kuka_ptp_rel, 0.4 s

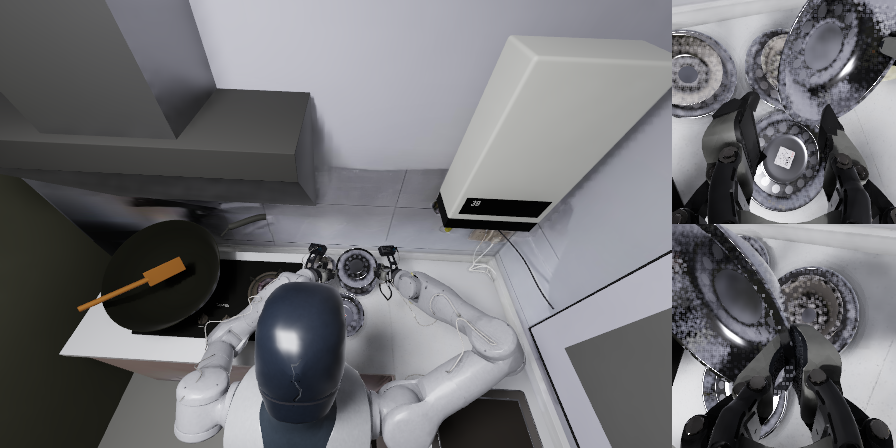R joints -126 38 111 -104 42 -4 7, 528 -226 211, 62 49 -62, 35 -87 -34, 3. L joints 39 -76 -47 -110 46 42 -69, 487 -42 252, 61 -49 -62, -34 -87 35, 42. Camera -49 -66 1205, 64 2 -77, 5 -100 2

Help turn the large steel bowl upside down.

R: PTP_REL {A1 0.05, A2 0.04, A3 -0.02, A4 0.06, A5 0.09, A6 -0.06, A7 0.01}
R: GRIP(0.0)
L: PTP_REL {A1 0.03, A2 -0.60, A3 0.32, A4 1.52, A5 -0.30, A6 -0.71, A7 1.31}
L: GRIP(41.9)
